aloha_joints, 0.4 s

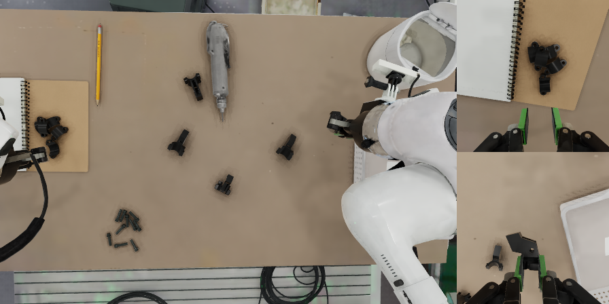R joints 8 7 5 -115 0 122 32, 566 -284 120, 0 1 -100, -30 -95 -1, 21. L joints -8 -2 3 -130 0 129 -16, 512 357 89, 0 -1 -100, 20 -98 1, 31. Camera 557 -4 803, -5 -6 -100, 0 -100 6
[-0.148, -0.031, 0.044, -2.266, 0.002, 2.246, -0.281, 0.37, 0.143, 0.122, 0.088, -2.003, -0.005, 2.135, 0.561, 0.26]

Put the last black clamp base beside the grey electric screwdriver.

[-0.148, -0.031, 0.044, -2.266, 0.002, 2.246, -0.281, 0.38, 0.265, 0.381, 0.140, -1.719, -0.054, 2.102, 0.752, 0.00]
